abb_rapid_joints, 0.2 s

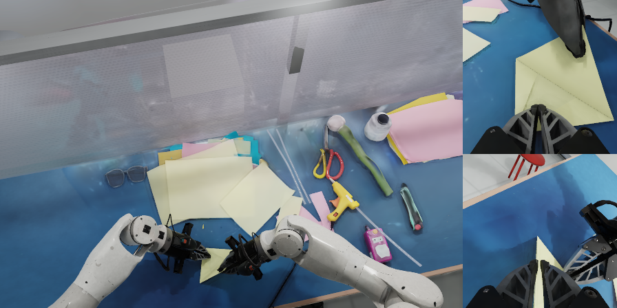R joints -49 -45 16 -105 -2 -16 51, 254 44 50, -26 74 -63, 63 62 47, 6. L joints 77 -39 -55 -100 -6 7 -68, 299 99 12, -12 -70 -71, -99 17 0, 0. Camera 39 -9 1200, 46 3 -89, 2 -100 -2
T_ROB_R: MoveAbsJ [-48.5,-45.0,16.3,-105.2,-1.5,-15.8,50.7], vmax, fine, tool0;
T_ROB_R: g_MoveTo 5.7;
T_ROB_L: MoveAbsJ [77.5,-39.0,-55.0,-100.3,-6.0,7.3,-68.4], vmax, fine, tool0;
T_ROB_L: g_MoveTo 0.0;

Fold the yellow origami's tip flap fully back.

T_ROB_R: MoveAbsJ [-47.9,-48.4,16.0,-101.0,-1.9,-16.5,51.0], vmax, fine, tool0;
T_ROB_R: g_MoveTo 5.0;
